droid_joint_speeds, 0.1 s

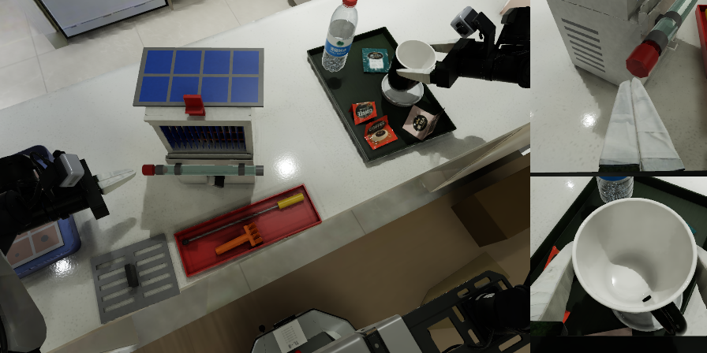R joints -30 131 -76 -13 46 -35, 506 -475 134, 79 36 -50, 42 -91 -1, 88. L joints 1 152 -117 31 -73 68, 510 187 125, 13 -96 -27, -99 -13 0, 0. Camera 174 48 717, 34 -16 -93, -42 -91 0

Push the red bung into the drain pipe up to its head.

[-0.05, 0.04, -0.04, 0.00, 0.01, 0.01, 0.40, 0.00, -0.01, 0.01, -0.01, 0.01, -0.01, 1.00]
